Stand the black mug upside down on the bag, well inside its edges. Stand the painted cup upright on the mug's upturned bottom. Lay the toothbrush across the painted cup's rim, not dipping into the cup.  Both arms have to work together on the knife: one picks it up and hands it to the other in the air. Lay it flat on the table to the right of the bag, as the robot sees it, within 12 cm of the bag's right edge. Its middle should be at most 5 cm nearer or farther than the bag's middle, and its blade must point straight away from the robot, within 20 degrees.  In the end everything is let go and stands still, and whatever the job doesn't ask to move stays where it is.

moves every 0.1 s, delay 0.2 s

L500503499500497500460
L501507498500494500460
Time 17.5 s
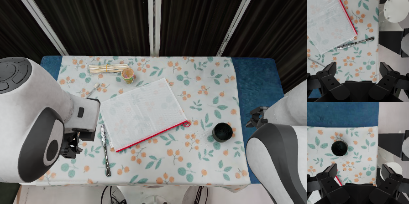C568 R572645275500600495498495400085e571556160 L449642278500600498495498400085e445557161

L501516495500485500460
L502526492500478501464
L503537488499470501480
L504544485499465501490
L503547483499462501500
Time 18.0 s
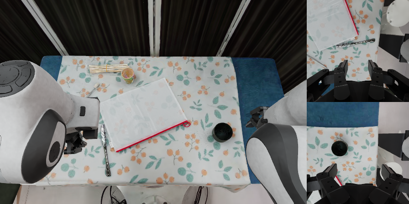C568 R572645275500600495498495400085e571556160 L450647277499600498516498401031e446557161

L502548482499461501500
L501548482499460501500
L501547482499460501500
L501547482499460502500
L501548483499460502500
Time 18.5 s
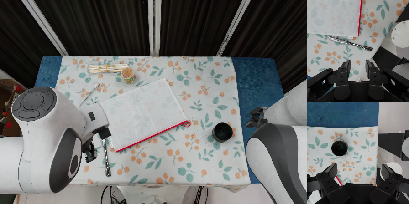C568 R572645275500600495498495400085e571556160 L452661272500600497557497418031e451557162

L501549484499459502500
L501551485499459501500
L500553487498458501500
L500554488498458501500
L500555490497458501500
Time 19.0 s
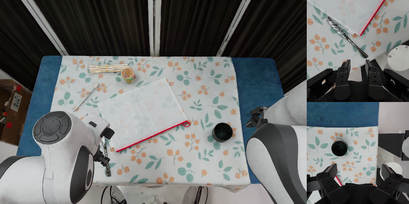C568 R572645275500600495498495400085e571556160 L453676267500600498590499456031e456556165

L500555491497458500500
L500554493496462500500
L500553494496466500500
L500548496496474499500
L502544495496481499500
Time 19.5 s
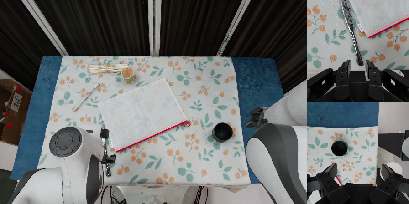C568 R572645275500600495498495400085e571556160 L453694265499600498600501507031e459552182

L502536495497488498500
L503528496497493498500
L503519498498496498500
L503513499498498499500
L503509500
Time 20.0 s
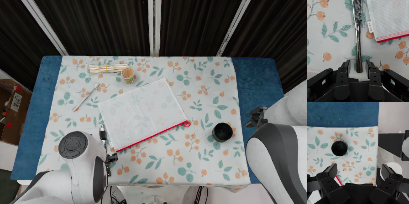C568 R572645275500600495498495400085e571556160 L453704263500600496598501519031e457550197

L503507500
L503506501
L502506500
L502506500
L502506500
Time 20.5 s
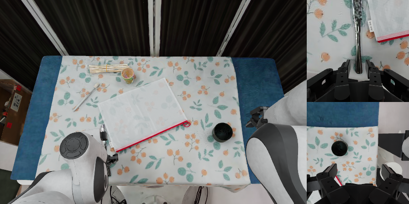C568 R572645275500600495498495400085e571556160 L453704263500600496598501519031e456550200

L502506500
L502506500
L502506500
L502505501
L501503501
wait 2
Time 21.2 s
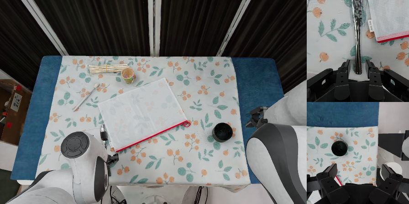C568 R572645275500600495498495400085e571556160 L454706263501600495598500520031e456550202

hold
hold
L499501500
L500503500
L500506500
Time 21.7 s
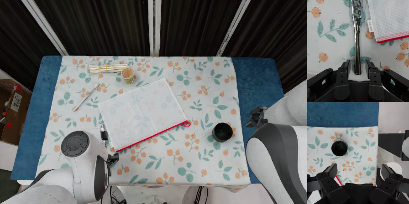C568 R572645275500600495498495400085e571556160 L454706264501600495598500520031e455550203

L500509500
L501513499
L501515499
L502512499
L502511499
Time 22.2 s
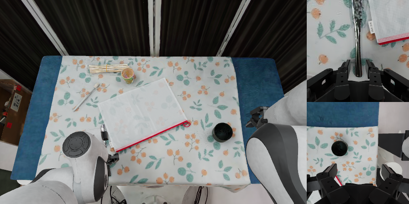C568 R572645275500600495498495400085e571556160 L453709264500600495598501520031e454550208

L502510499
L501507500
L501507499
L500507499
L500507499
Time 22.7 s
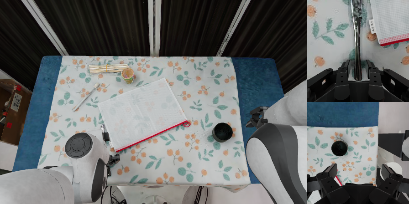C568 R572645275500600495498495400085e571556160 L453711264500600495598501520031e450551214

L500507499
L500506499
L499505499
L500500500500500500500
hold
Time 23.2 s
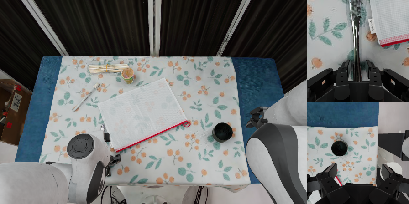C568 R572645275500600495498495400085e571556160 L454713264500600495598501519031e448552217

hold
hold
R500500500500500500460 L500500500500500500469
R500500500500500500460 L500500500500500500469
R500500500500500500460 L499500500500499500471
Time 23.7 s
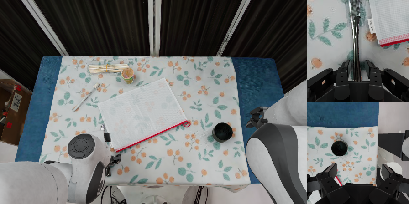C568 R572645275500600495498495400083e571556160 L454713264500600495598501519029e448552217

R500500500500500500475 L497498496499498500482
R500500500500500500490 L498498495499499500482
L499498495499500500482
L498498495
L497498496
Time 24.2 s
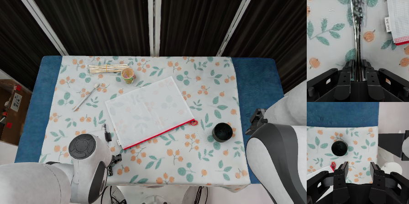C568 R572645275500600495498495400042e571556160 L456713264500600496598500520018e449552217

L496498496
L496498496
L496498496
L496498496
L496498496
L497498496
L497497496
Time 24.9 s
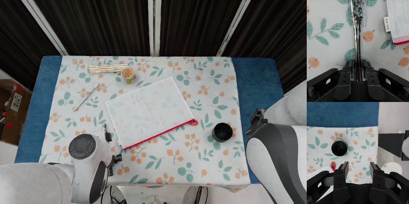C568 R572645275500600495498495400042e571556160 L455713264501600496598500520018e449552217

R499500500 L498497496
R492502506499498503500 L499490496
R485505512499495505500 L499483496
R470509524497491510500 L501468499500505502490
R456514536496487515500 L502454503501509503490
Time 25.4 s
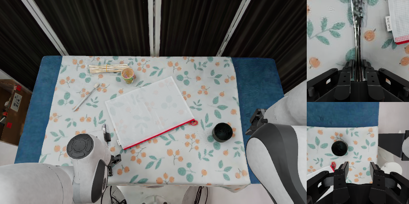C568 R572645275500600496499496400042e571555162 L455713263503600494598499520018e451551213

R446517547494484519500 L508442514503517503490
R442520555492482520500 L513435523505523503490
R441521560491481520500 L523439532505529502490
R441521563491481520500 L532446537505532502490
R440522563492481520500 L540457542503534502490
